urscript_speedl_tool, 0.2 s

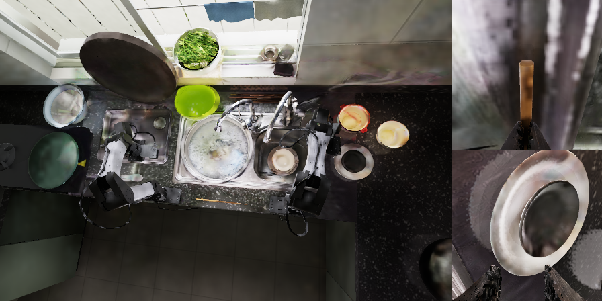R 272 1058 214, 58 80 -18, 77 -60 -22, 31. L -598 1110 244, -7 100 -2, -5 -2 -100, 6. Camera 1155, -17 96 22, 99 17 0

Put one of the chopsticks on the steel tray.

speedl(in_tool([0.000, 0.000, 0.000, 0.00, 0.00, 0.00]), a=5) # right
rq_move(174) # right
speedl(in_tool([-0.006, -0.016, 0.036, 0.07, -0.04, 0.00]), a=5) # left
rq_move(255) # left
